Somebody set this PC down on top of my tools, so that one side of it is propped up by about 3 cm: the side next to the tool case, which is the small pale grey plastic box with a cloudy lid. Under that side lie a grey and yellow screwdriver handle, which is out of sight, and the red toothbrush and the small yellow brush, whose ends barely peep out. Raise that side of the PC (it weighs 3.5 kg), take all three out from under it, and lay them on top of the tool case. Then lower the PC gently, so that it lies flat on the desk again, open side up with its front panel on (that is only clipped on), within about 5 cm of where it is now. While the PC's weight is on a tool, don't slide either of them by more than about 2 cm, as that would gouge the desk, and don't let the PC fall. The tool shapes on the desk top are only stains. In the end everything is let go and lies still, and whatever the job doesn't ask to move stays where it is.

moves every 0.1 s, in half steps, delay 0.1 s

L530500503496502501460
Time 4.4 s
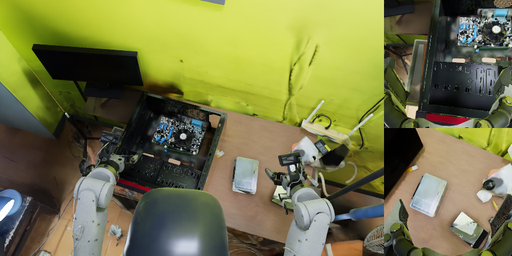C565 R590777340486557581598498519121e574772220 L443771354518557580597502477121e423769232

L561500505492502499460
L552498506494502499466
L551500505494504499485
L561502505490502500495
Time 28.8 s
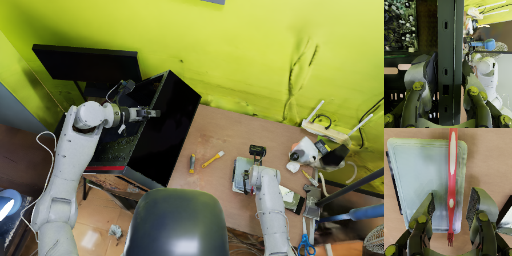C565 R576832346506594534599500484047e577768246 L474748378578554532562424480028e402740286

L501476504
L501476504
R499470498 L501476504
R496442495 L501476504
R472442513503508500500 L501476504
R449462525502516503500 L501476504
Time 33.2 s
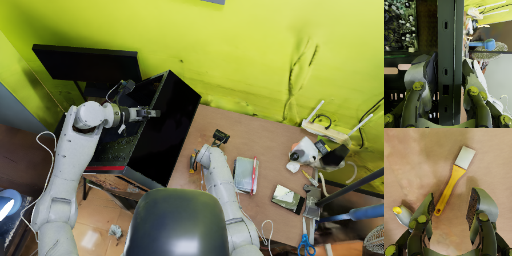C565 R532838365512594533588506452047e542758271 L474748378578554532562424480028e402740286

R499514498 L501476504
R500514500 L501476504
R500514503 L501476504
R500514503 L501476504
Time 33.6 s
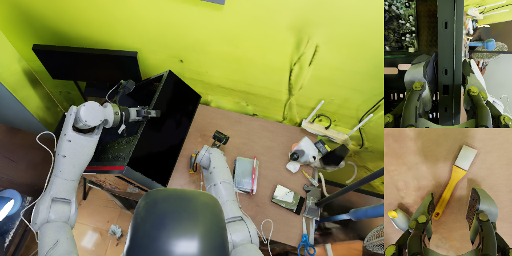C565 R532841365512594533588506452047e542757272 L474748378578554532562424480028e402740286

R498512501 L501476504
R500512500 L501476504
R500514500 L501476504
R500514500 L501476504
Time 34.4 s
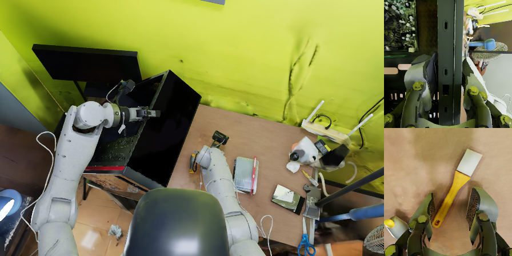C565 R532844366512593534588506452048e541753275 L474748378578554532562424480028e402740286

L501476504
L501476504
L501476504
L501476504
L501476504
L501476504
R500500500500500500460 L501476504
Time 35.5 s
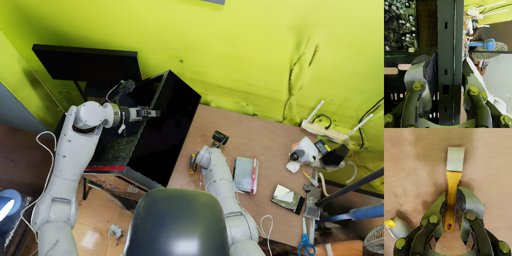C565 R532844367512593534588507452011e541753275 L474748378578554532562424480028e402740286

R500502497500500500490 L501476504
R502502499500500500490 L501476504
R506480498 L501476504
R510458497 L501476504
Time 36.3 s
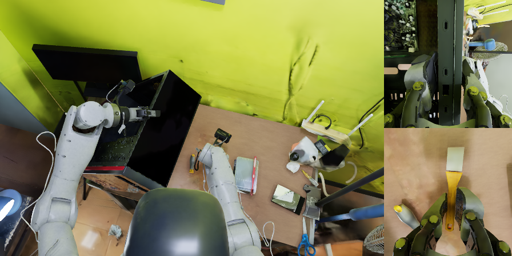C565 R534835365511594533588506452011e544759270 L474748378578554532562424480028e402740286

R501496502 L501476504
R501496502 L501476504
R502496503 L501476504
L501476504
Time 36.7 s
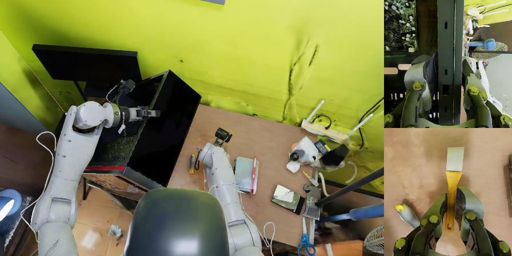C565 R534834365511593534588507452011e544759269 L474748378578554532562424480028e402740286

L501476504
L501476504
L501476504
L501476504
L501476504
R522480489500496500490 L501476504
R545460477500492500490 L501476504
R562458469500488500490 L501476504
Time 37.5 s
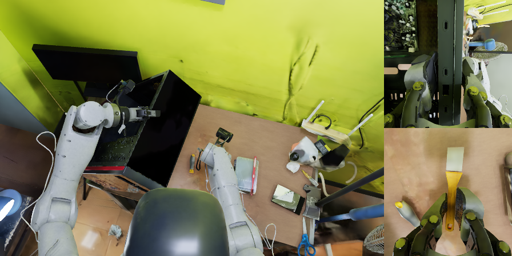C565 R536831364510594534589507454011e547761267 L474748378578554532562424480028e402740286

R561468462499486498490 L501476504
R562472459499484498490 L501476504
R544482472502488499490 L501476504
R546496468500486500490 L501476504
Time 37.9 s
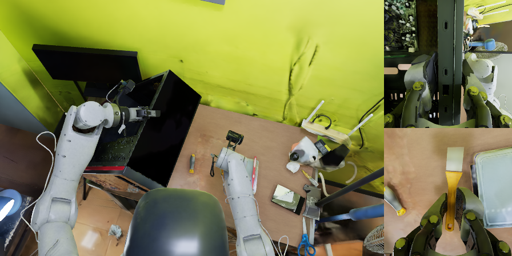C565 R546824358507594534593507463011e557766260 L474748378578554532562424480028e402740286

R545506459498482501490 L501476504
R553508458499482498490 L501476504
R544508465499486498490 L501476504
R524506479497494500490 L501476504
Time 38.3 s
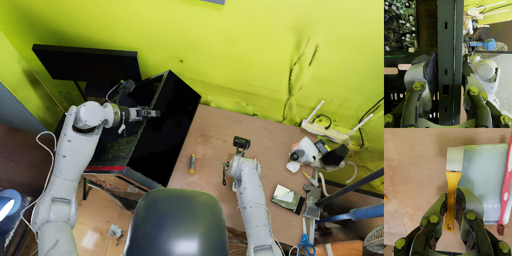C565 R555824351502594535597507476011e565769252 L474748378578554532562424480028e402740286

R514514489498498501490 L501476504
R505520494 L501476504
R510526490 L501476504
R507524492497498500490 L501476504
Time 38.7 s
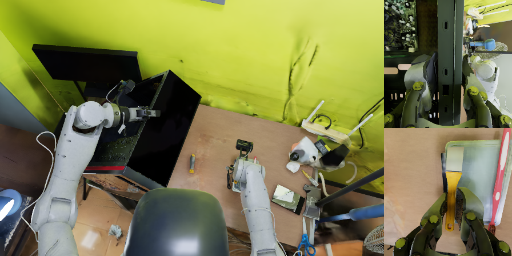C565 R558827349501594535597507478011e568769249 L474748378578554532562424480028e402740286

R507520492 L501476504
R506516495 L501476504
R504516495e514498495 L501476504
R505516494e516498495 L501476504
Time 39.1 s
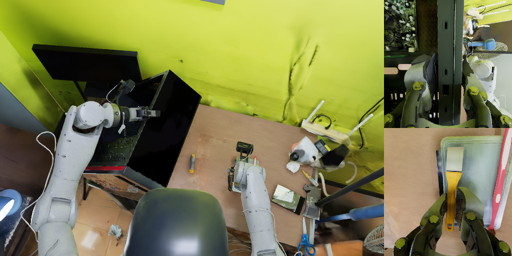C565 R559830348501594534597507479011e568770248 L474748378578554532562424480028e402740286

R508514494 L501476504
R504508499 L501476504
R500506497 L501476504
L501476504
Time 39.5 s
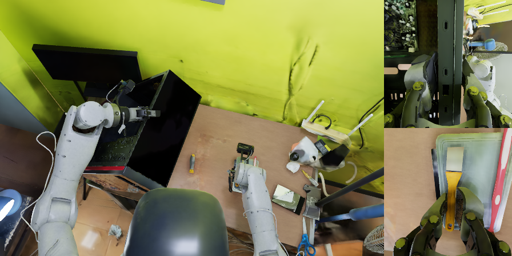C565 R560832347502594534597506479011e570769248 L474748378578554532562424480028e402740286

L501476504
L501476504
L501476504
L501476504
L501476504
R500500500500498500540 L501476504
R500500500500498500540 L501476504
R500500500500500500533 L501476504
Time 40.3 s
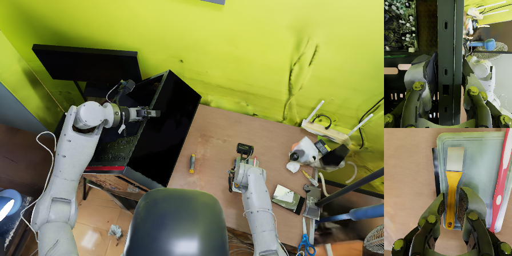C565 R560832347501594534598506479018e570769248 L474748378578554532562424480028e402740286

R500500500500500500513 L501476504
L501476504
L501476504
L501476504
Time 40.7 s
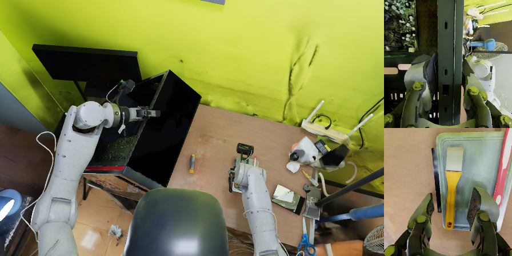C565 R560832347501594534598506479050e570769248 L474748378578554532562424480028e402740286

L501476504
R498470497 L501476504
R495438494 L501476504
R470438507508496501500 L501476504
R445458516511494502500 L501476504
R430474513510494503500 L501476504
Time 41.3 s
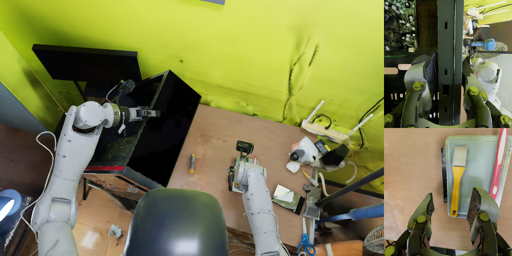C565 R557823347501593536598507480050e571769248 L474748378578554532562424480028e402740286

R425486516511492504500 L501476504
R423496520512492503500e480502507 L501476504
R420506517510492503500e476502508 L501476504
R447504512506494501500 L501476504
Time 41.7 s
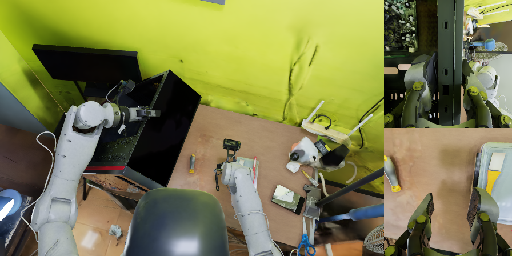C565 R542821351497590543598510486050e566770248 L474748378578554532562424480028e402740286

R448504514507494502500 L501476504
R439506518510494503500 L501476504
R422508519510492503500 L501476504
R444504512506494501500 L501476504
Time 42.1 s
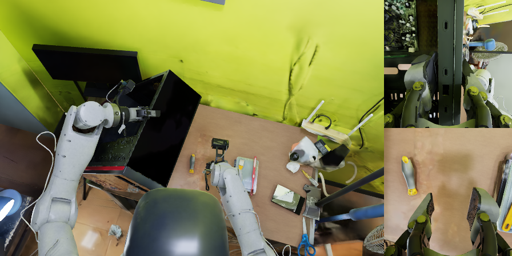C565 R531823354494587548599512491050e561770249 L474748378578554532562424480028e402740286

R447510512504496502500 L501476504
R446516518506498501500 L501476504
R441520514504496502500 L501476504
R448514511504496502500 L501476504
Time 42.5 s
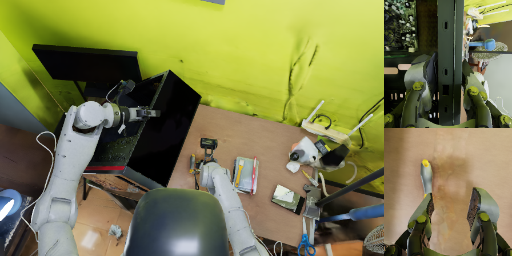C565 R520826357492586551599513494050e555770251 L474748378578554532562424480028e402740286

R469508508 L501476504
R475508506 L501476504
R480512507 L501476504
R479512506 L501476504
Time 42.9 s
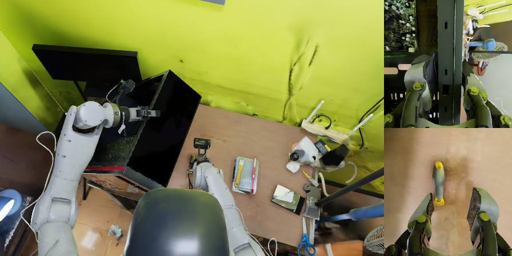C565 R514828358491585552599513495050e551769253 L474748378578554532562424480028e402740286

R482510506 L501476504
R484506505503498500500 L501476504
R485506504 L501476504
R487508502 L501476504
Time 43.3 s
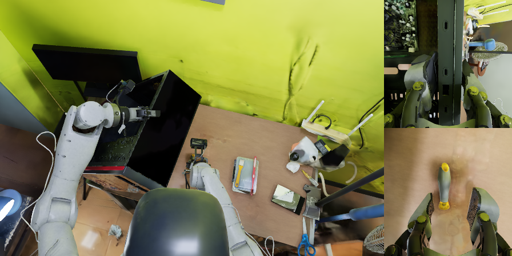C565 R512830359491584553599513496050e549769254 L474748378578554532562424480028e402740286

R485508504 L501476504
R486504505 L501476504
R491500504 L501476504
R496498501 L501476504
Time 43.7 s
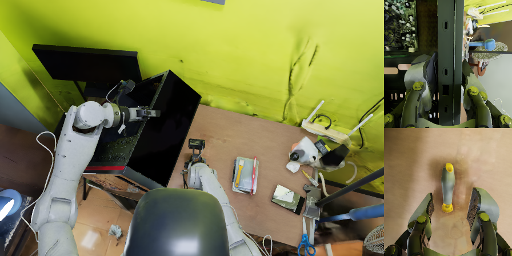C565 R510832359491584553599513496050e548768255 L474748378578554532562424480028e402740286

R498496501 L501476504
R498496501 L501476504
L501476504
L501476504
L501476504
L501476504
L501476504
R498506501 L501476504
R498512501500504500500 L501476504
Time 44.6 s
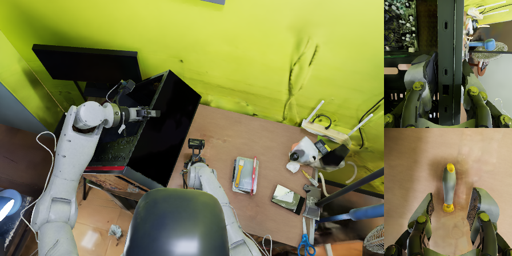C565 R509832359490584553599513497050e547768255 L474748378578554532562424480028e402740286

R498516501 L501476504
R497514502 L501476504
R498514504500504500500 L501476504
R498514504 L501476504
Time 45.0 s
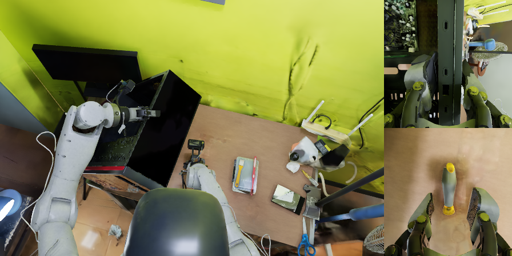C565 R509835360492584553599513495050e546768255 L474748378578554532562424480028e402740286

R498514501 L501476504
R500514503498502501500 L501476504
R500510503 L501476504
R498510504 L501476504
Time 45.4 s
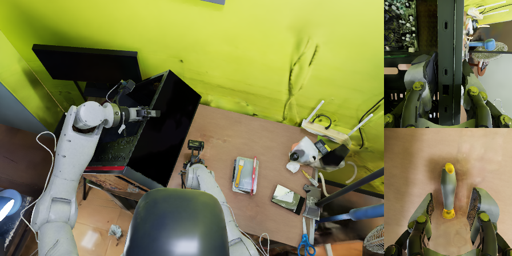C565 R509837360492584553599514493050e545767256 L474748378578554532562424480028e402740286

R499512506 L501476504
R501514504 L501476504
R501514504 L501476504
R498512504500502500500 L501476504
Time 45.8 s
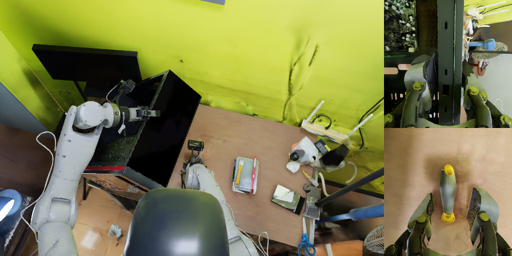C565 R509840361492584553599514493050e544767257 L474748378578554532562424480028e402740286

R500512503 L501476504
R500512503 L501476504
R500514503 L501476504
R500514503 L501476504
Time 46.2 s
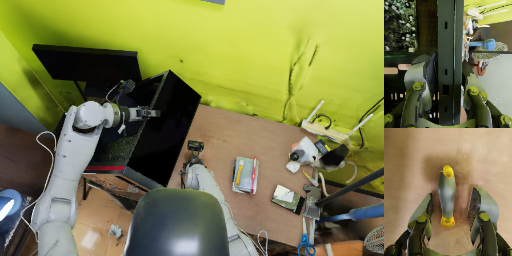C565 R508842361493584553599514492050e543766258 L474748378578554532562424480028e402740286

R500510503 L501476504
R500500500 L501476504
R500500500500500500500 L501476504
R501498502 L501476504
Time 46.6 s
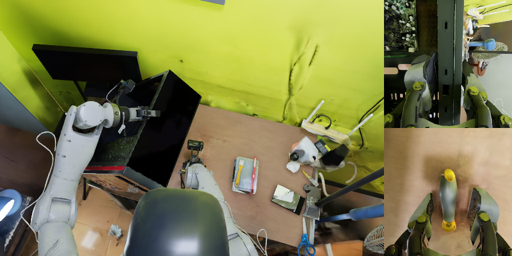C565 R508842362492584554599514492050e542765259 L474748378578554532562424480028e402740286

L501476504
L501476504
L501476504
L501476504
R502502499500500500460 L501476504
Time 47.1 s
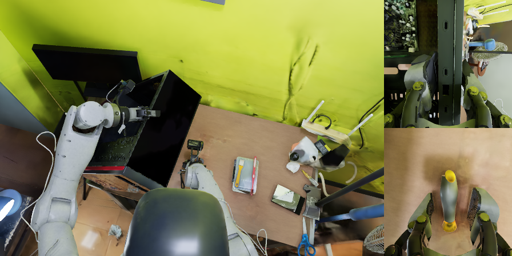C565 R508842362492584554599514492050e542765259 L474748378578554532562424480028e402740286

R500502500500500500460 L501476504
R500500500500500500462 L501476504
R500500500500500500481 L501476504
R500500500500500500481 L501476504
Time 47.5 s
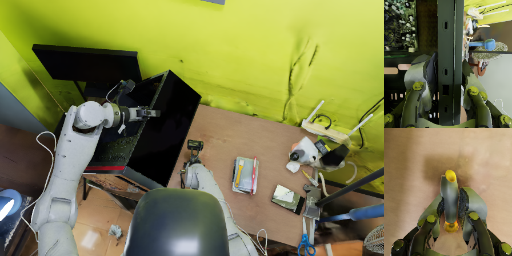C565 R508842362492584554599514493020e542765259 L474748378578554532562424480028e402740286

R500500500500500500482 L501476504
R506480498 L501476504
R510458497 L501476504
R512444499 L501476504
R510444497 L501476504
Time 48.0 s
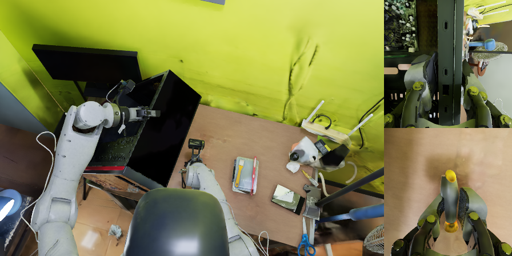C565 R509837362492584553599514492020e544766258 L474748378578554532562424480028e402740286

R506468498 L501476504
R503488500 L501476504
L501476504
L501476504
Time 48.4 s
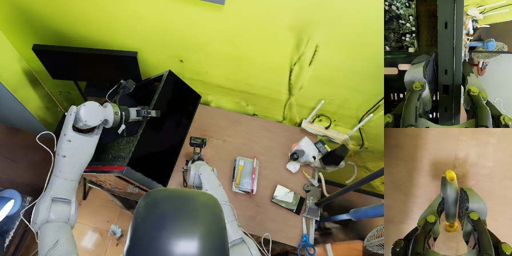C565 R510832361492584554599514492020e547768256 L474748378578554532562424480028e402740286

L501476504
L501476504
L501476504
L501476504
R521484494 L501476504
R540468490500502500490 L501476504
R560462487502504499490 L501476504
R566466485502506499490 L501476504
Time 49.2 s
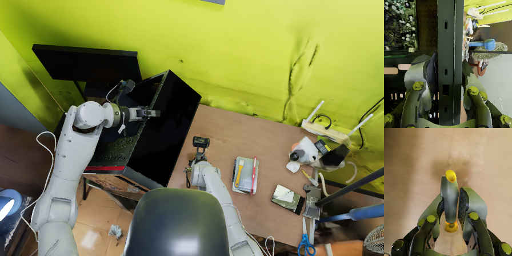C565 R515828360492584554599514492019e550769254 L474748378578554532562424480028e402740286

R569472486 L501476504
R571478485500506500490 L501476504
R574484485 L501476504
R574488485500506500490 L501476504
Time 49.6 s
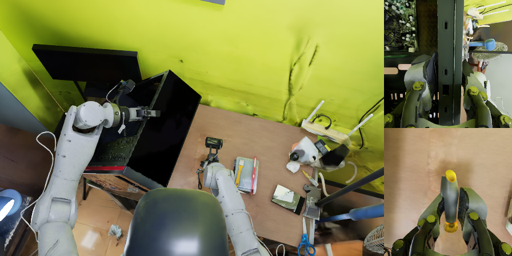C565 R526823357494584554598514489019e557771249 L474748378578554532562424480028e402740286

R575492484500506500490 L501476504
R575494484500506500490 L501476504
R575496484 L501476504
R574496485500506500490 L501476504
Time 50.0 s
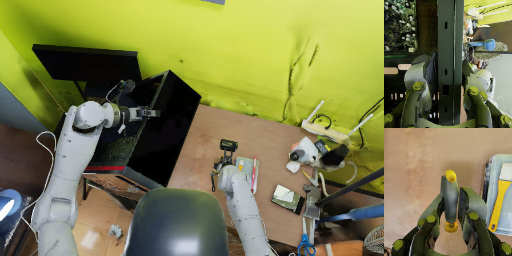C565 R542821353496584554598514485019e566771244 L474748378578554532562424480028e402740286

R575496484500506500490 L501476504
R574496485500506500490 L501476504
R571508485499506498490 L501476504
R562516486 L501476504
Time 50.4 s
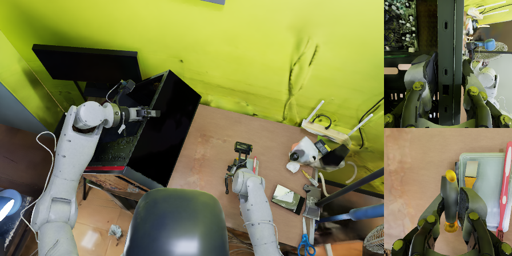C565 R556820350498584554597514482019e572771239 L474748378578554532562424480028e402740286

R552518489500504500490e507502480 L501476504
R546518491e502502483 L501476504
R525512494 L501476504
R512516496 L501476504
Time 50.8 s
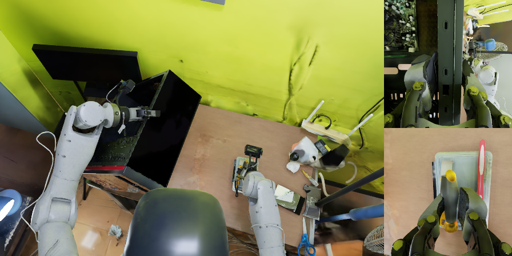C565 R565823348499584554597514480019e574771236 L474748378578554532562424480028e402740286

R509520498 L501476504
R510522497 L501476504
R506518498 L501476504
R506516498 L501476504
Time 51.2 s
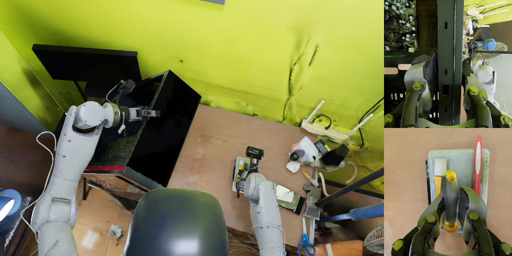C565 R567826348499584554597514480019e574771236 L474748378578554532562424480028e402740286

R504516499 L501476504
R504516499 L501476504
R504514499 L501476504
R503508500 L501476504
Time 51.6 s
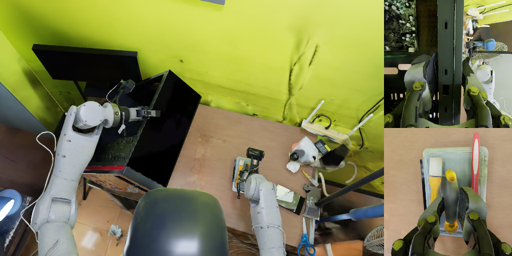C565 R568829348499584554597513480019e574771235 L474748378578554532562424480028e402740286

R500504500 L501476504
L501476504
L501476504
L501476504
L501476504
L501476504
L501476504
R500500500500502500514 L501476504
R500500500500502500514 L501476504
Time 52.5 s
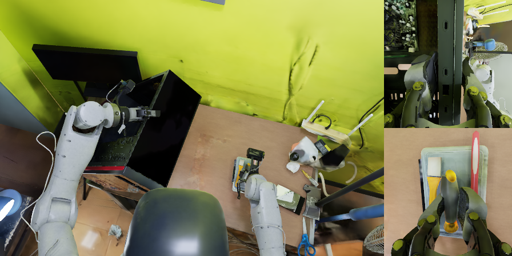C565 R568830348499584554597514480020e574771235 L474748378578554532562424480028e402740286

R500500500502500499512 L501476504
L501476504
L501476504
L501476504
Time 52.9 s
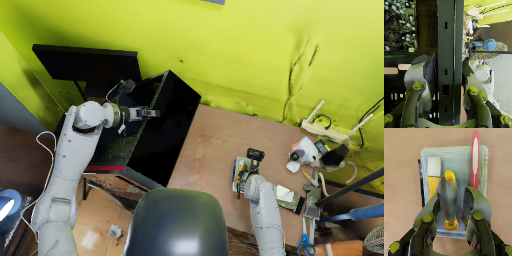C565 R568830348500584554597514479032e574771235 L474748378578554532562424480028e402740286

L501476504
R501470494 L501476504
R500442487 L501476504
R502448493 L501476504
R504450489502500496500 L507478502504498499490
R504442479502502493500 L514482499506498501490e490488503
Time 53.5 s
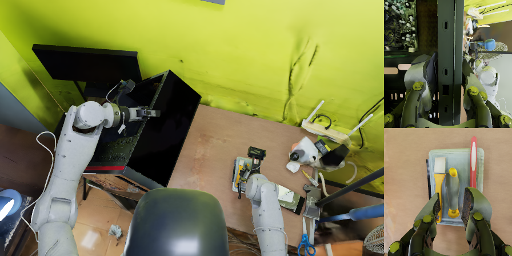C565 R568821346500584554597513479032e576771233 L474748378577554533562424480028e402740286

R504426479506500491500 L520486497507500502490e490488503
R501450484502498493500 L516484498
R503452480504500492500 L524488495505502504490
R504444472506500488500 L534494492508500507490
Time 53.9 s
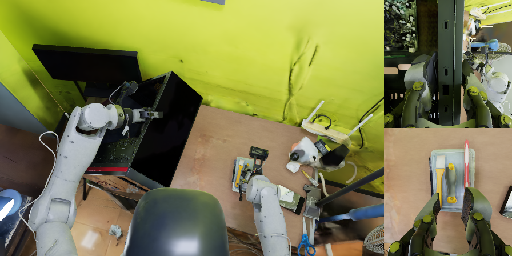C565 R568809342505583556597509479032e579770230 L476749377575556534564426480028e401740286

R502432469508498484500 L543498491509502508490
R500454477504498489500 L531494495508502504490
R499468486504500495500 L542502489508502507490
R503476488504500495500 L555514484510500513490
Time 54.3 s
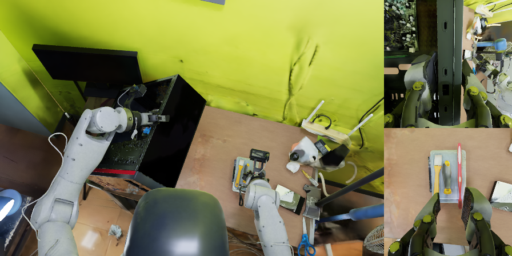C565 R569799337511580559598502479032e582769227 L482752375572560535569431478028e403741286

R502478489e525490496 L557514483508502511490
R500490493e524490502 L556518481507502512490
L560522480509502516490
L556520481508502514490
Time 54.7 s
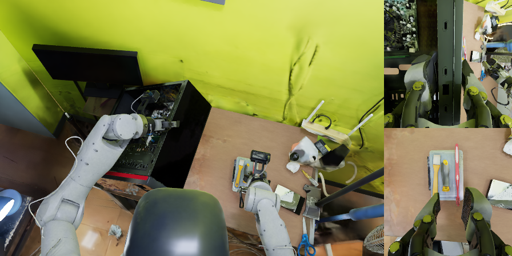C565 R569796336513579560598501479032e585768226 L492758372565566538576440476028e406742287

L554522482508502514490
L557526483509502516490
Re518490507 L552524483510504513490
Re522490506 L552526483510504513490
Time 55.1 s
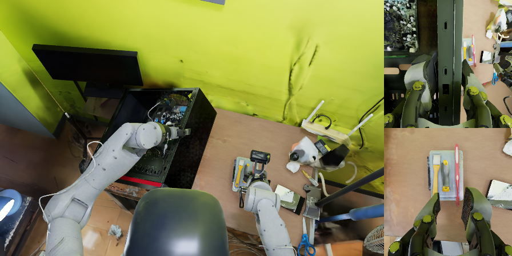C565 R569796335512579560598501479032e586768226 L501765368557572540582450473028e412743289

R504498502 L555532484509502516490
L550528487508502514490
L547530490508502514490
L549536489510500517490
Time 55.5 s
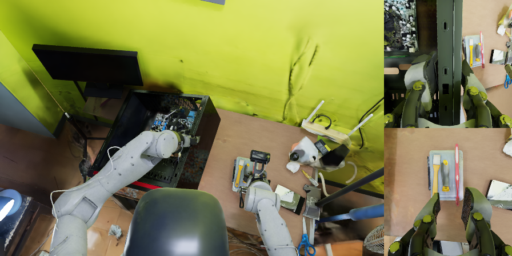C565 R569796336513579560598500479032e588767227 L510773365549576542587460471028e418744290

Re518490507 L544532489511502514490e544510502
Re520488507 L543536491511502514490e546512498
L544544492509502516490
L541540492508502514490
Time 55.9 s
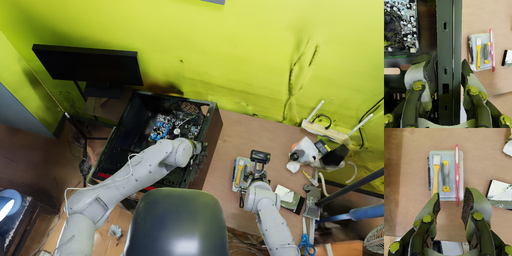C565 R569796336513579560598500479032e590765227 L518783362540580546591472469028e426745291

L538540491511502514490
L540546493512502516490
L535540494511502514490e550512487
L529534496510502513490e549514486
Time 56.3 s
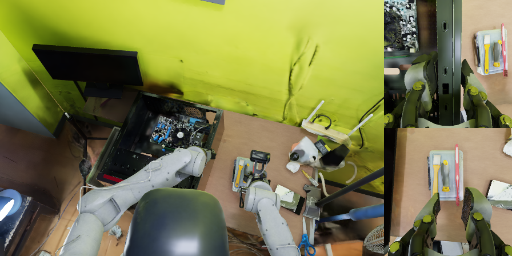C565 R569796336512579560598500479032e590765227 L524793360531582549593484468028e435746290

L529534496508500511490
Re512494506 L523524498506502508490
Re512492506 L519516498506502505490
L517514500506502505490
